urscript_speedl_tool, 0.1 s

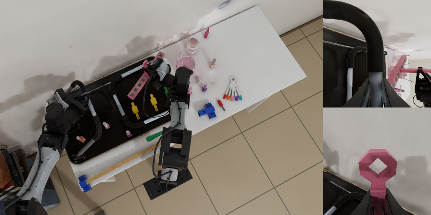R -62 1037 450, -83 11 55, 55 -1 83, 14. L -306 1050 325, 37 46 81, 50 -83 25, 15. Camera 1249, 0 97 26, 100 0 0

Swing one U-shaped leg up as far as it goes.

speedl(in_tool([0.000, 0.000, 0.000, 0.00, 0.00, 0.00]), a=5) # right
rq_move(255) # right
speedl(in_tool([0.061, 0.012, -0.089, -0.42, 0.00, -0.26]), a=5) # left
rq_move(255) # left
